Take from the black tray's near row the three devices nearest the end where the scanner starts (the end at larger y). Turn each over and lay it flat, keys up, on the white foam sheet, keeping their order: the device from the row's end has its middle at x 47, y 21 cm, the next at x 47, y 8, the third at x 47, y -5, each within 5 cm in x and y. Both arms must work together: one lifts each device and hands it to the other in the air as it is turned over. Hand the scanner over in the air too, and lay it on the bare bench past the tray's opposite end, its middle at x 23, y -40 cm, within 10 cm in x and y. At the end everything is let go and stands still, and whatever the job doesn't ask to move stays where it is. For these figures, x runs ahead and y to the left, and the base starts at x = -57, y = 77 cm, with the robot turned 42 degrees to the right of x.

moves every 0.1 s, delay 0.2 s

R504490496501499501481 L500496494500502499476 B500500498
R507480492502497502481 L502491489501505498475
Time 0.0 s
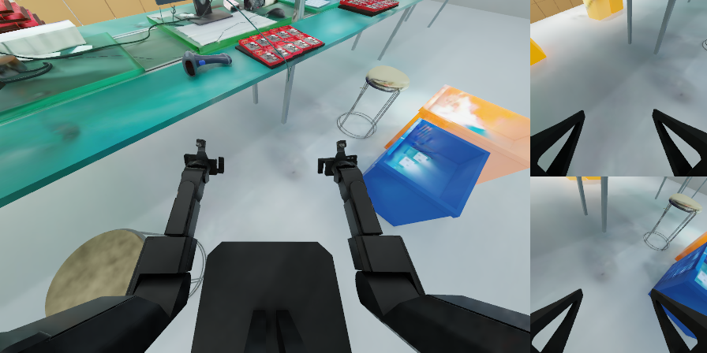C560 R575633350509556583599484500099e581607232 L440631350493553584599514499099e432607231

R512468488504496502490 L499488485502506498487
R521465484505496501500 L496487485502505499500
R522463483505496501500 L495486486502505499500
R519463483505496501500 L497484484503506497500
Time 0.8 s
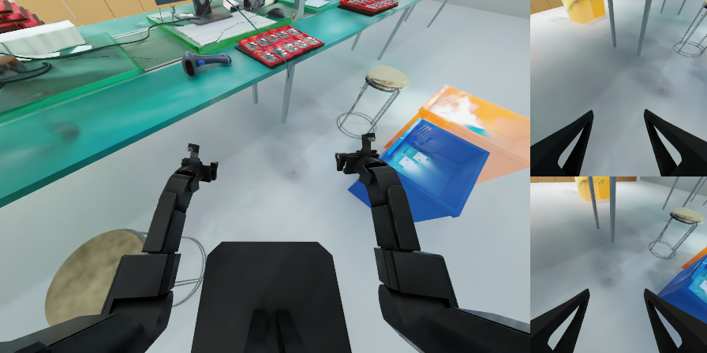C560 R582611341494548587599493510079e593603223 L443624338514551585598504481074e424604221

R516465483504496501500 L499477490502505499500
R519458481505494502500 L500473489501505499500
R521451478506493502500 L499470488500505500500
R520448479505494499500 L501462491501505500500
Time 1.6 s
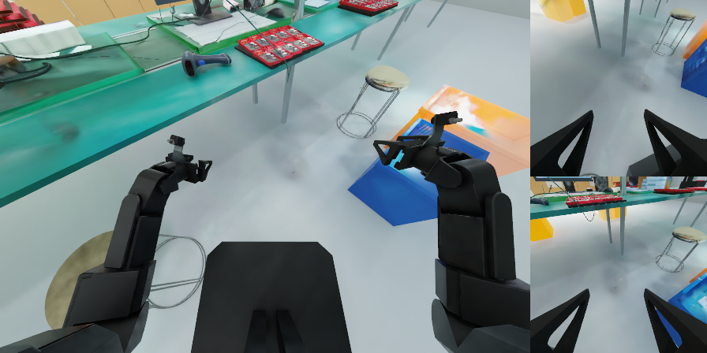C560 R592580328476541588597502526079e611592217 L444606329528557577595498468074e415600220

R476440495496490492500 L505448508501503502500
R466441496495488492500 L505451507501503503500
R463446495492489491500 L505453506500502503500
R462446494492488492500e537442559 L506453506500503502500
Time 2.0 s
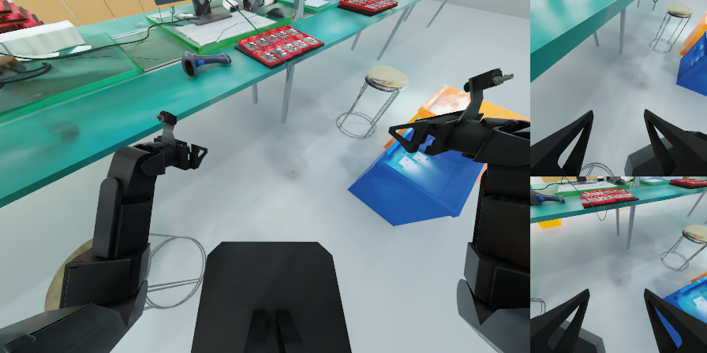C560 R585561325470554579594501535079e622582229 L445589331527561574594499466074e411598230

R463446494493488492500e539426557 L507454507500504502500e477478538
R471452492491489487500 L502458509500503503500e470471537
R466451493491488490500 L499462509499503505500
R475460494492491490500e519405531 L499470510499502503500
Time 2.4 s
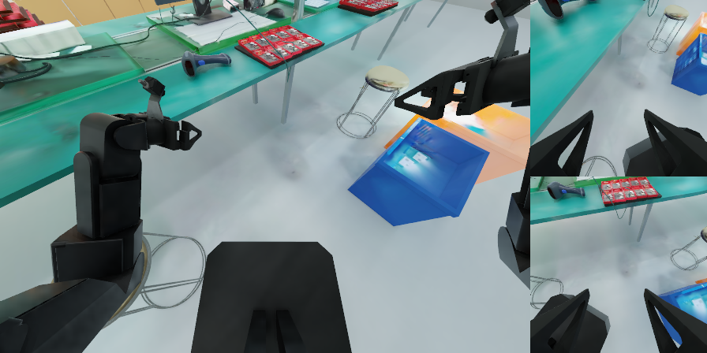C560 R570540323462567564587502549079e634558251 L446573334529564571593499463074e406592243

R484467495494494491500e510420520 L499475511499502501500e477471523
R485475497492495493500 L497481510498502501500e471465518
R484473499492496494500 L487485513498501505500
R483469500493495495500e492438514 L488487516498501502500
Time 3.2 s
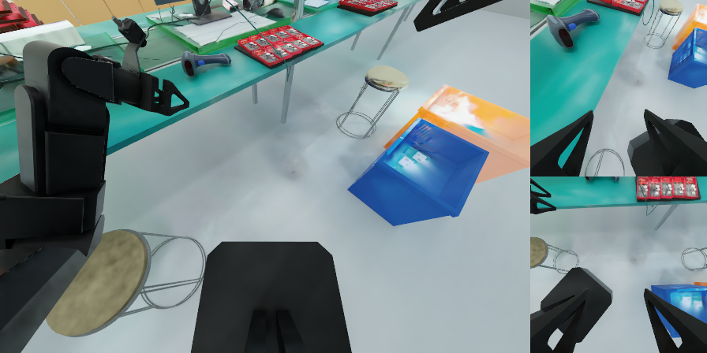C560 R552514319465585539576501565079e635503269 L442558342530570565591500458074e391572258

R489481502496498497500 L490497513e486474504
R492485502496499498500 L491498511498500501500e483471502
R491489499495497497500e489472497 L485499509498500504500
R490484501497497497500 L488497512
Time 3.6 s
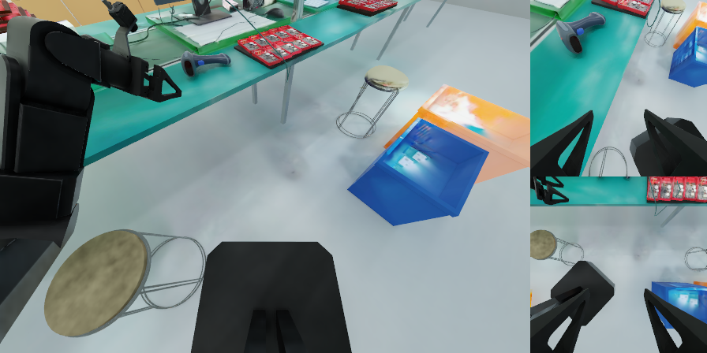C560 R547506318466589529573505569079e629488271 L438556347530573562590500457074e386563261

R492486500497498498500 L492499509498499501500e490477502
R494492500496498499500 L495499507e487473501
R495493500498499498500 L489497506500499503500
R495493500498499499500e492480493 L493500506
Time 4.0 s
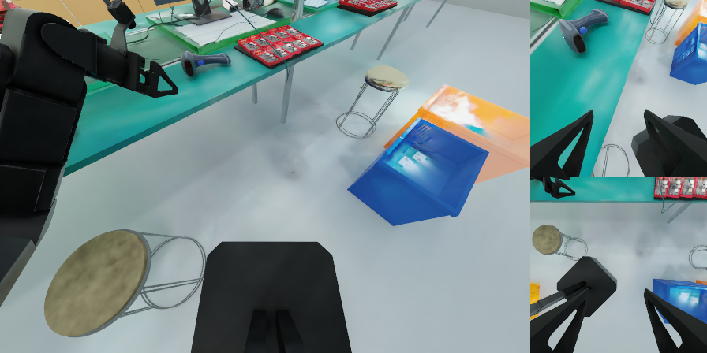C560 R543501318468591525570506571079e625480271 L435556350529574561590500456074e383556261

R494494499498498498500e492479492 L495499506499500500500e494484501
R497493501499500498500 L495497506e492480501
R495494499498499499500 L490497505500499503500
R497498499 L494499504
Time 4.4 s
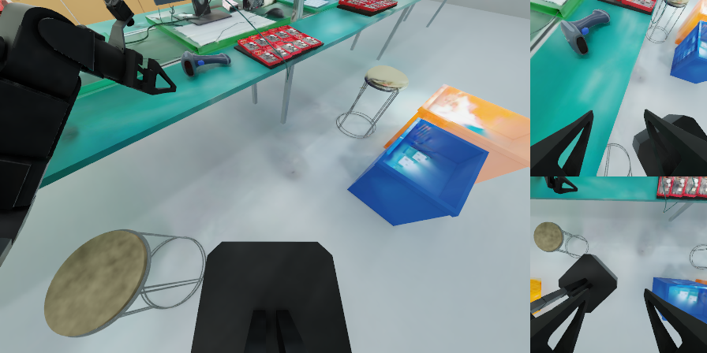C560 R542497318469592523570506572079e623475269 L434555352530574560589500455074e380551261

R498499500e497492497 L498501502
Re498493496 L499499502
L499499501
L499499502
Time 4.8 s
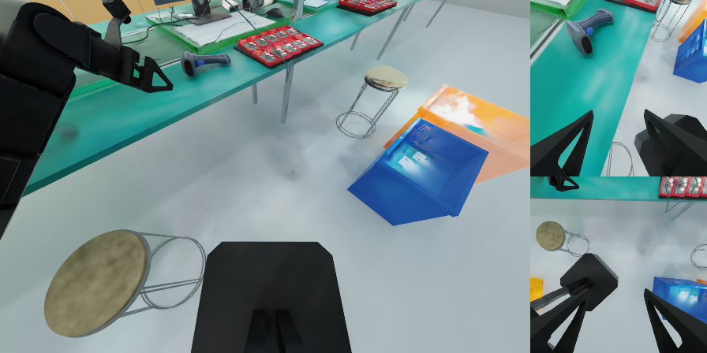C560 R541497318469593522569506572079e622473269 L432555352529574560590500456074e379548261

hold
hold
hold
hold
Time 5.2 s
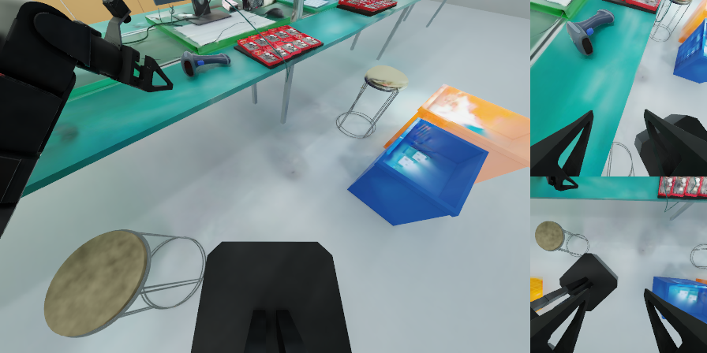C560 R541497318469593521569506572079e622472269 L432555353529574560590500456074e379548262

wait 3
B503496503
B506492506
B509489509
B512486510
B513485510
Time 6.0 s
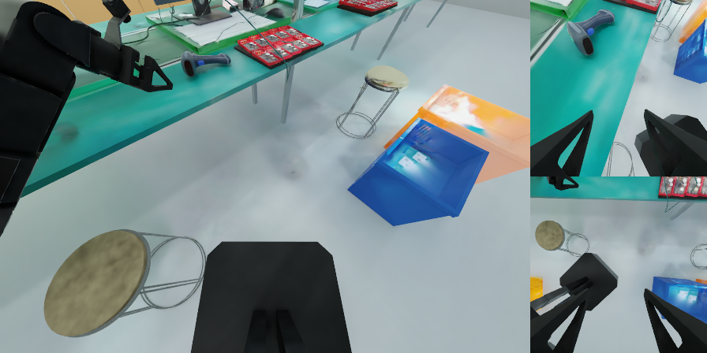C560 R541497318469593521569506572079e622472270 L432555353529574560590500457074e380548262

B514484511
B514484511
B514484511
B513484511
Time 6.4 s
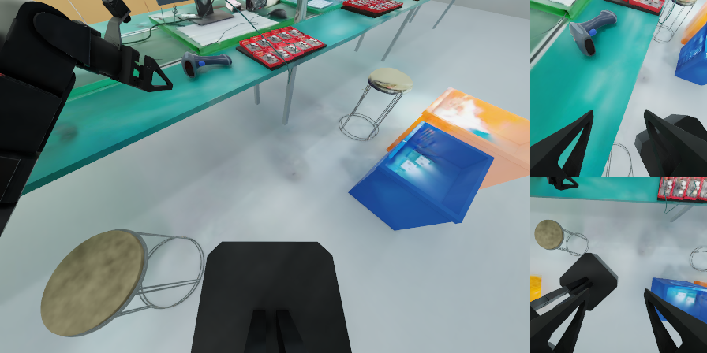C560 R541498317469593521568506573079e622473269 L432556351528574561591500458074e379549259

B513485510
B513485510
B513485510
B513484511
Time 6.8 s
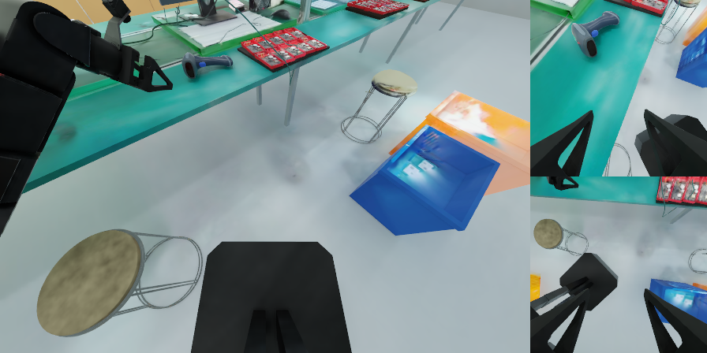C561 R540498316469593521568506573079e622473268 L431556350528574561590500457074e379549259

B513484511
B513484511
B514484511
B514485511
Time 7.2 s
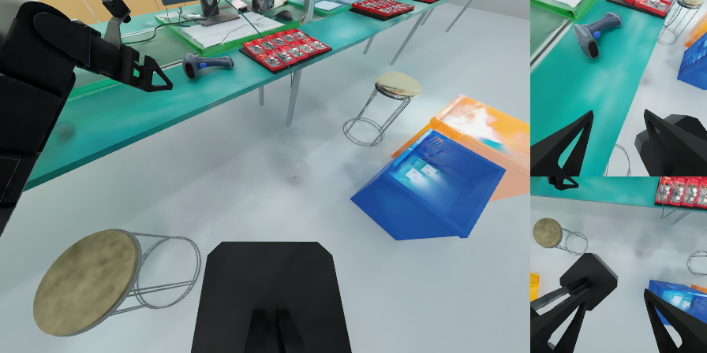C560 R541496318469593521569506572079e621471269 L432554353529574560590500457074e379547262

B514485510
B513485510
B513484510
B513484511
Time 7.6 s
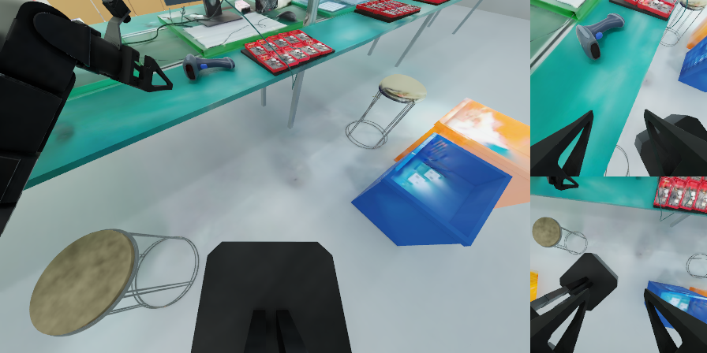C560 R540496318469593521569506572079e621471269 L431554353529574560590500457074e378547261

B513484511
B513484511
B513485511
B513485511
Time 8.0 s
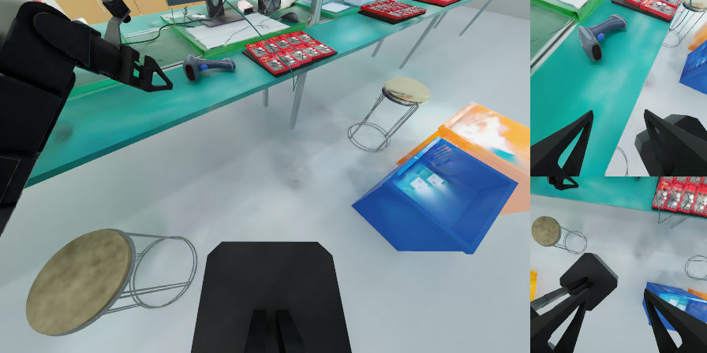C560 R542500317469593521568506573079e623475268 L434558351529574560590500457074e381551260

B513485510
B514484511
B514484510
B514484511
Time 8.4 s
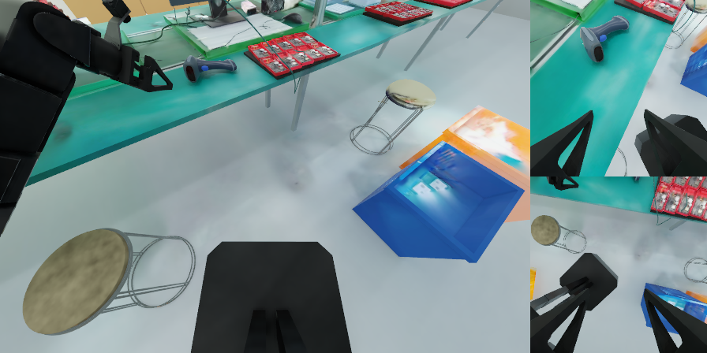C560 R540501319469593521569506572079e621476271 L431559354529574560590500457074e378552262

B513484511
B513484511
B513484511
B513485511
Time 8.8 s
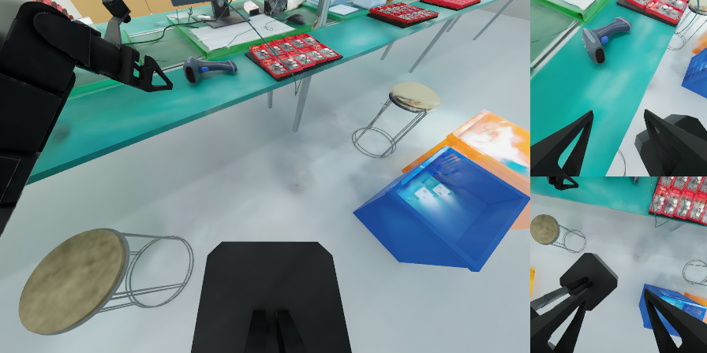C560 R541496318469593521569506572079e622471268 L433554353529574560590500456074e379547262

B513485510
B513485510
B513484510
B513484511
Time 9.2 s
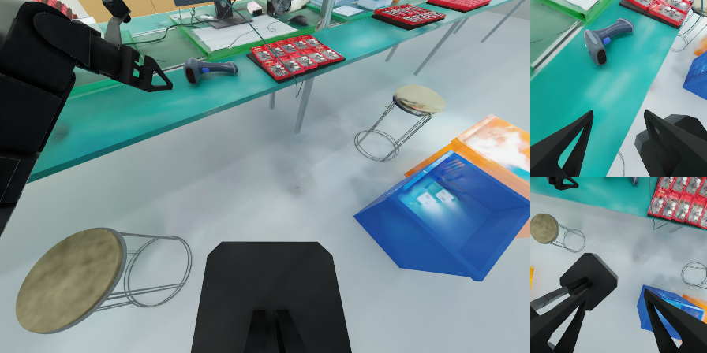C560 R540492316469593521568506573079e622467267 L431550350528574561590500457074e379543258

B513484511
B513484511
B514485511
B514485511
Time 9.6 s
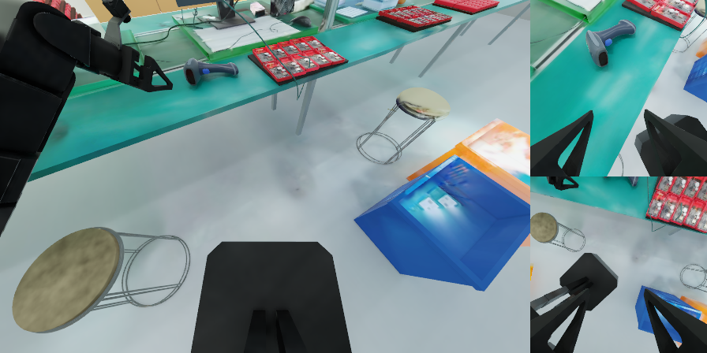C560 R539496318469593521569506572079e620472269 L431554352529574560590500457074e378547261

B514484510
B513484510
B513484510
B513484511
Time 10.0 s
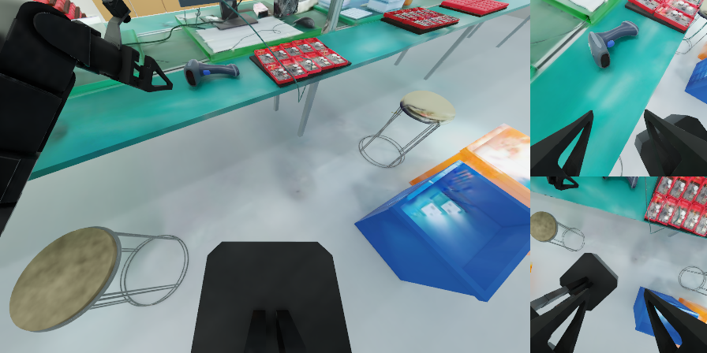C561 R537497319469593521569506572079e618473269 L429555354529574560590500456074e375548263

B513484511
B513484511
B513484511
B513485511
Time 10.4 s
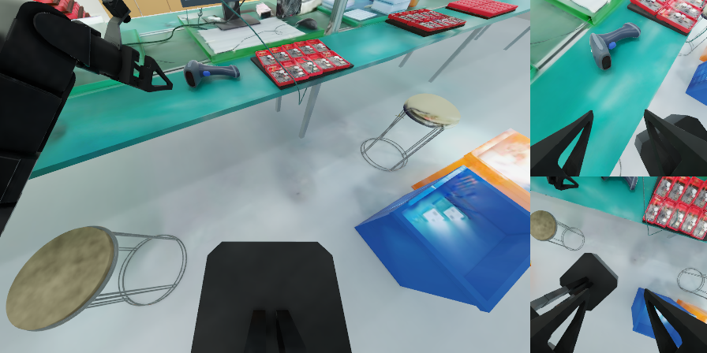C560 R539496318469593521569506573079e620472269 L430554353529574560590500457074e377548261

B513485510
B513485510
B513484510
B513484511
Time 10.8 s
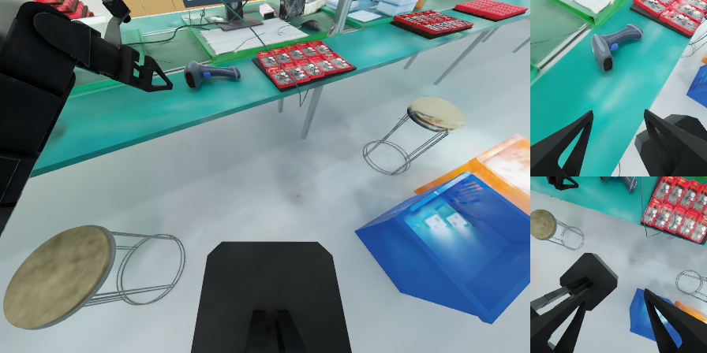C560 R537495319469593521569506572079e618470270 L428553354529574560590500456074e375546263

B513484511
B513484511
B513484511
B513484511
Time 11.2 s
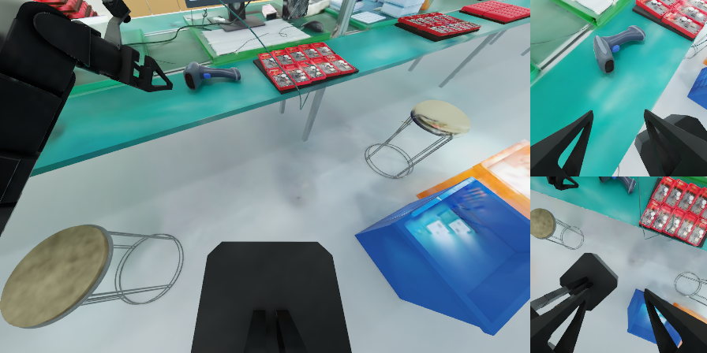C560 R541494318469593521569506572079e622469269 L432552353529574560590500457074e379545262

B513484510
B513484510
B513485510
B514485511
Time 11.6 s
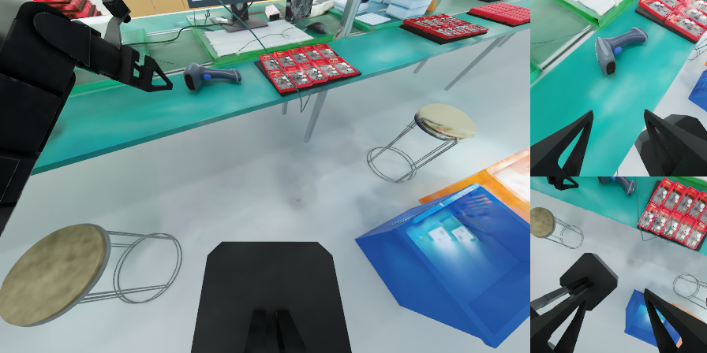C560 R539497318469593521568506573079e620472269 L430554352528574561590500457074e378548260

B514485511
B513484511
B513484511
B513484511
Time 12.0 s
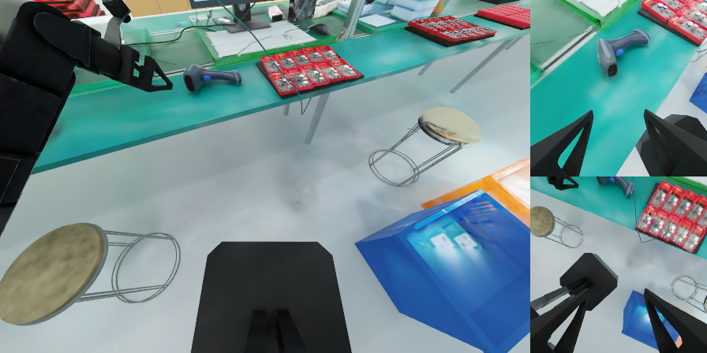C560 R542497316469593521569506572079e623472267 L433554350529574560590500457074e380548259

B513484510
B513484510
B513484510
B513484511
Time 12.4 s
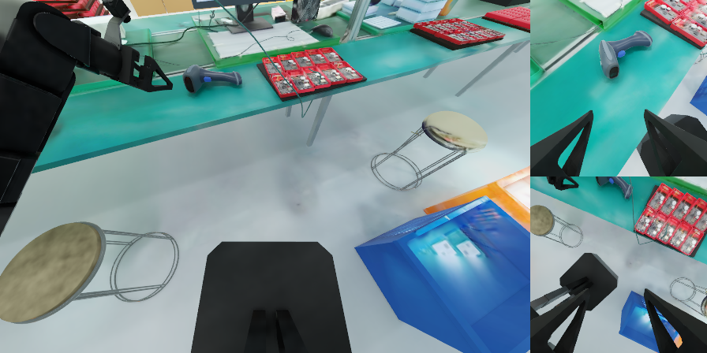C561 R543496317469593521568506573079e624471269 L434554350528574561591500458074e382547258

B513484511
B513484511
B513484511
B513484511
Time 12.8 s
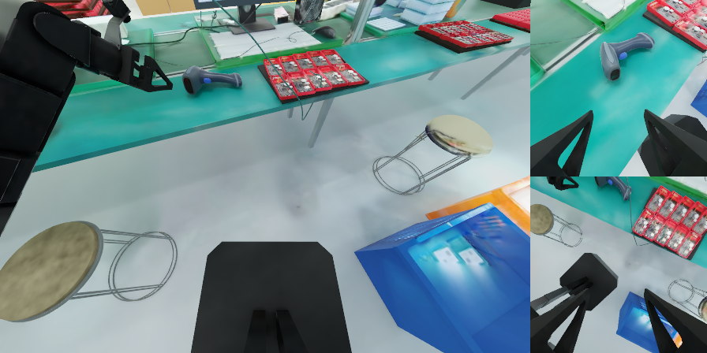C560 R542499319469593521569506573079e623474270 L434556353529574560590500457074e381550262

B513484510
B513484510
B513484510
B513485511
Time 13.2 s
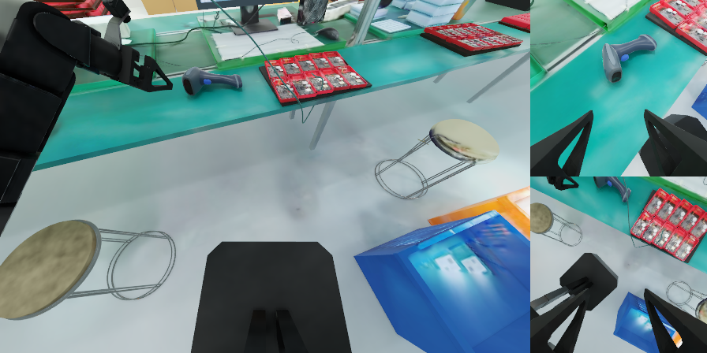C560 R541497319469593521569506572079e622472270 L432555353529574560590500457074e379548262

B513485511
B513485511
B513484511
B513484511
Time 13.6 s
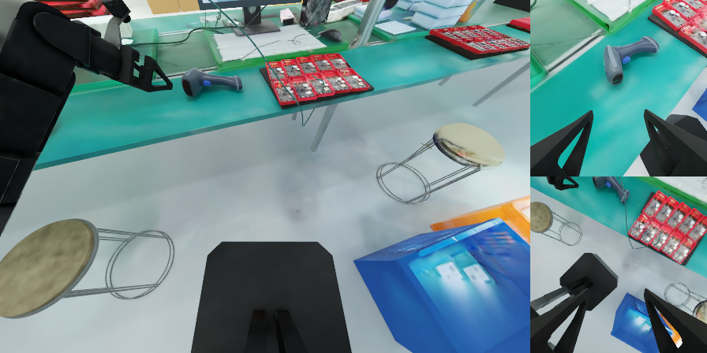C561 R540499319469593521568506573079e621474270 L431557353528574561590500457074e378550261

B513484510
B513484510
B513484510
B513484511
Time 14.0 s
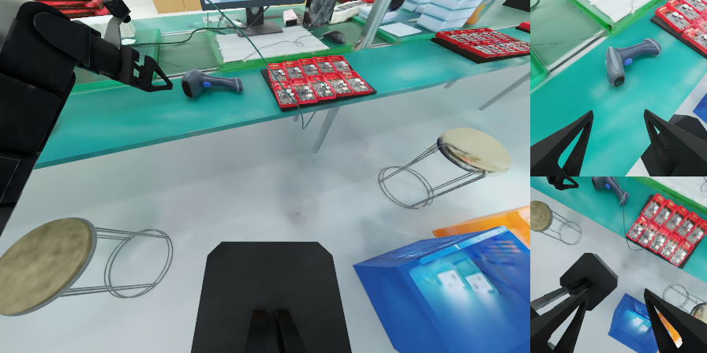C560 R541499319469593521568506573079e622474271 L432557353528574561591500457074e380550261

B513484511
B513484511
B513484511
B513484510
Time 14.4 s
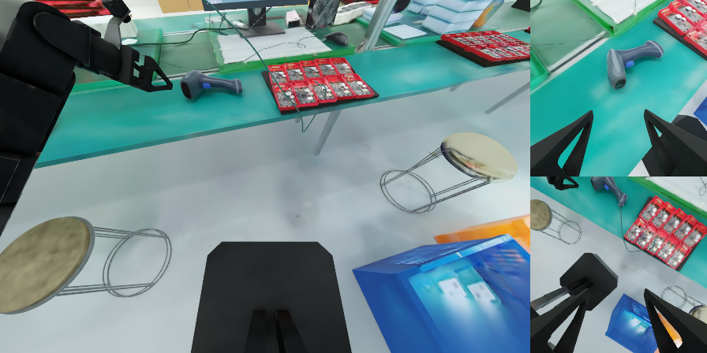C561 R538496321469593520567506574079e620471274 L428554353527574561591500459074e378547261

B513484510
B513484510
B513484511
B513484511
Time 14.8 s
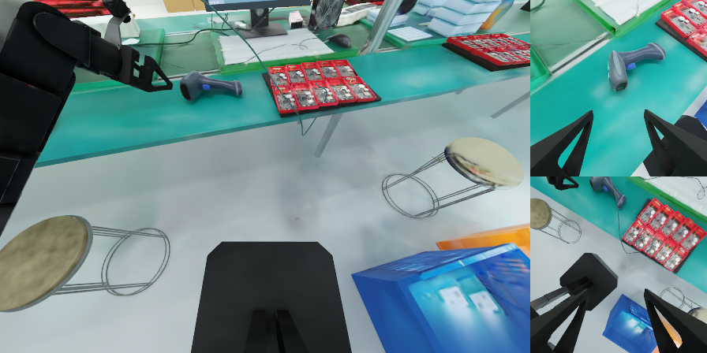C560 R541496316469593521569506573079e622471267 L432554350529574560590500457074e379547258

B513484511
B513484511
B513484511
B513484510
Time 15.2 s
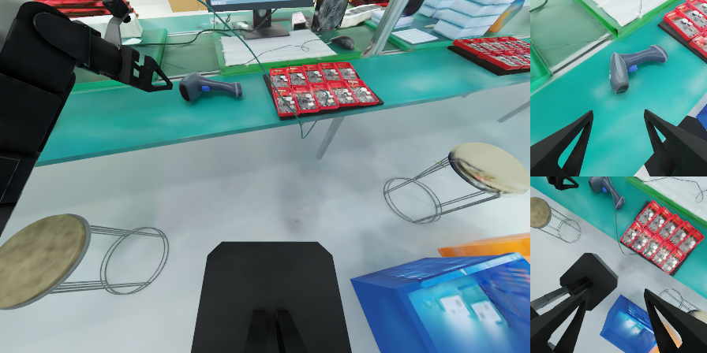C560 R540498317469593521569506573079e621473269 L431555352529574560590500457074e378549260

B513484510
B513484510
B513484511
B513484511
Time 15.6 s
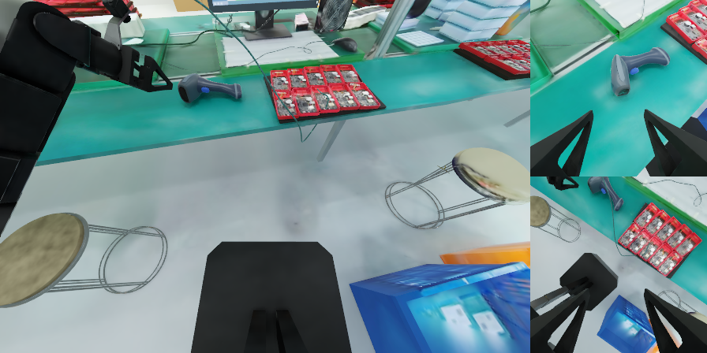C560 R540495318469593521569506572079e620470269 L431552353529574560590500457074e378546262

B513485511
B513485511
B513484511
B512484510
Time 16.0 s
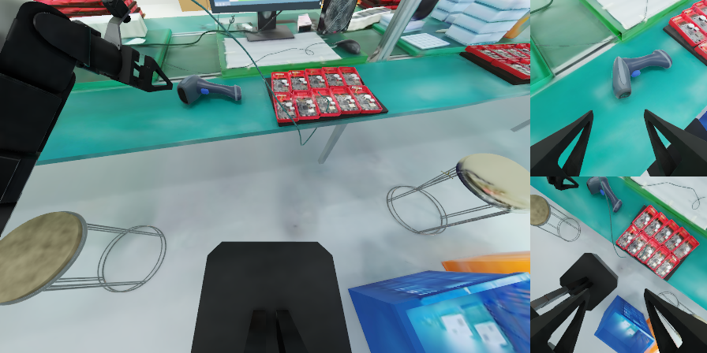C560 R540498319469593521568506573079e621473271 L430556353528574561591500458074e378549261

B512484510
B512484510
B513484511
B513484511
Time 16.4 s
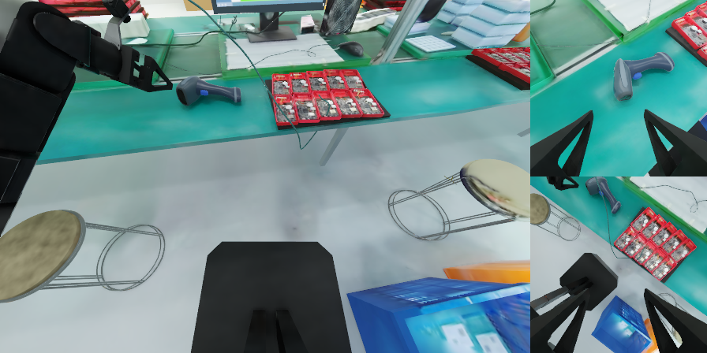C561 R540496316469593521569506572079e621471267 L431554351529574560590500457074e379547259

B513484511
B513484511
B513484510
B513484510
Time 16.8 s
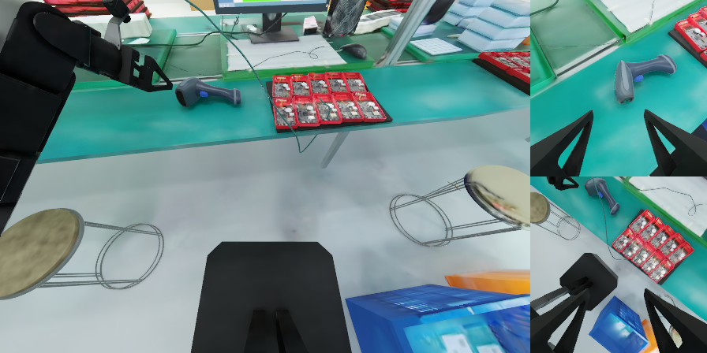C561 R541497318469593521568506573079e622472270 L432554351528574561591500458074e380548260

B513484510
B513484511
B513484511
B513484511
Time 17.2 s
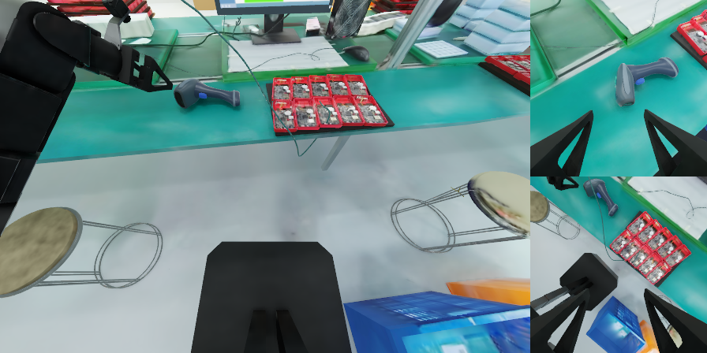C560 R539497318469593521569506572080e620472269 L431554353529574560590500456074e377548262

B512484511
B512484511
B512484510
B513484510
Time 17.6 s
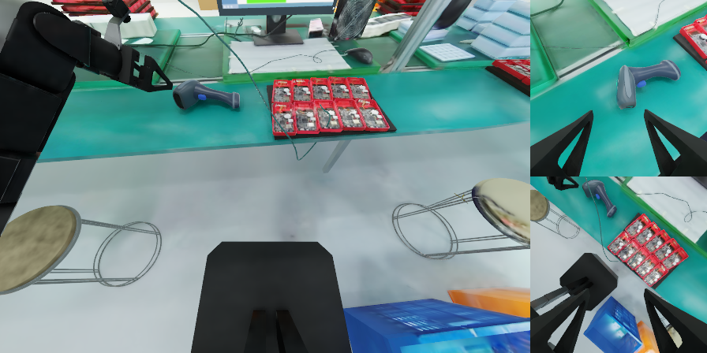C561 R542498319469593521568506573080e623473271 L433556353528574561590500457074e380549262

B513484511
B513484511
B513484511
B513484511
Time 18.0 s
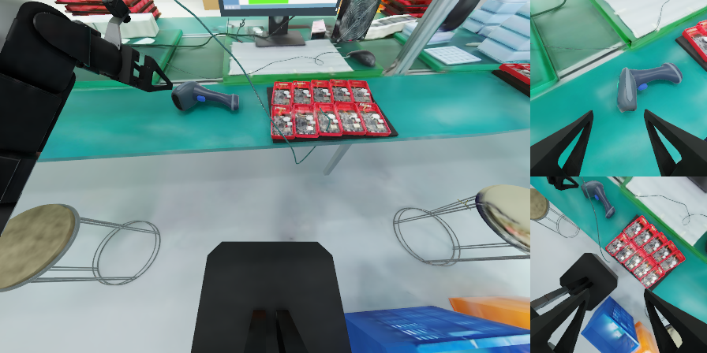C561 R543497318469593521569506572080e624472269 L434555353529574560590500457074e381548262

B509488507
B506492504
B503496502
hold
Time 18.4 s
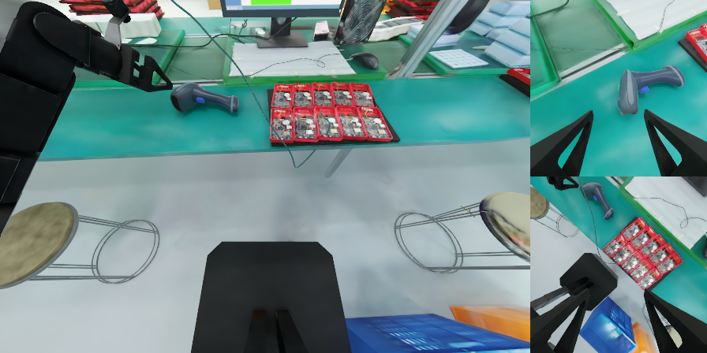C560 R541497318470593522570506571080e621472267 L433555354530574560589500455074e378548264

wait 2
B497496499
B493494497
B490491496
B487490496
B490492498
